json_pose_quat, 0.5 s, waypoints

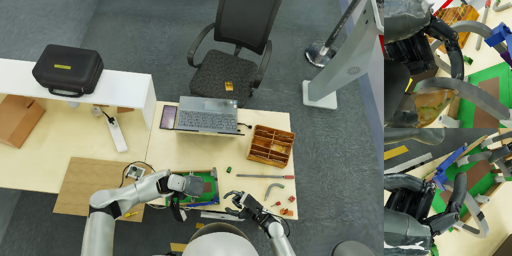R 298 -105 201, -13 97 -21, 99 12 -7, 35, tips 26 107 127, 18 148 136, 2 107 74, -19 110 78, -39 109 74. L 346 40 136, 25 7 -96, -9 99 5, 12, tips 56 -118 110, 56 -138 127, 28 -105 68, 7 -114 72, -12 -119 68. Camera 74 43 1320, 46 1 -89, 5 -100 1
{"right": {"position": [0.298, -0.105, 0.201], "rotation": [0.486, -0.532, -0.567, -0.399], "gripper": 0.035, "thumb": [0.026, 0.107, 0.127], "index": [0.018, 0.148, 0.136], "middle": [0.002, 0.107, 0.074], "ring": [-0.019, 0.110, 0.078], "little": [-0.039, 0.109, 0.074]}, "left": {"position": [0.346, 0.040, 0.136], "rotation": [0.129, -0.042, 0.990, 0.032], "gripper": 0.012, "thumb": [0.056, -0.118, 0.110], "index": [0.056, -0.138, 0.127], "middle": [0.028, -0.105, 0.068], "ring": [0.007, -0.114, 0.072], "little": [-0.012, -0.119, 0.068]}}

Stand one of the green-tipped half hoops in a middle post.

{"right": {"gripper": 0.040}, "left": {"position": [0.347, 0.040, 0.134], "rotation": [0.129, -0.041, 0.990, 0.031], "gripper": 0.029, "index": [0.055, -0.137, 0.127]}}
